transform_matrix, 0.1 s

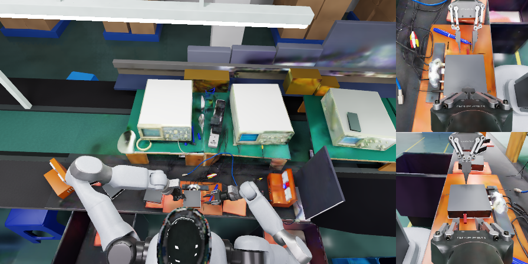R 335 -76 24, -1 82 -58, 100 2 0, 33. L 334 39 50, 1 -46 -89, -100 -1 0, 0. Camera -82 -21 1344, 57 0 -82, 3 -100 2
right matrix: -0.011 1.000 -0.011 0.335 0.577 0.016 0.817 -0.076 0.817 0.003 -0.577 0.024; gripper: 0.033
left matrix: 0.010 -1.000 0.006 0.334 -0.886 -0.012 -0.464 0.039 0.464 -0.001 -0.886 0.050; gripper: 0.000

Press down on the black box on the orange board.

right matrix: -0.008 1.000 -0.005 0.333 0.564 0.008 0.826 -0.079 0.826 0.004 -0.564 0.022; gripper: 0.032
left matrix: 0.003 -1.000 0.003 0.333 -0.904 -0.004 -0.427 0.033 0.427 -0.002 -0.904 0.051
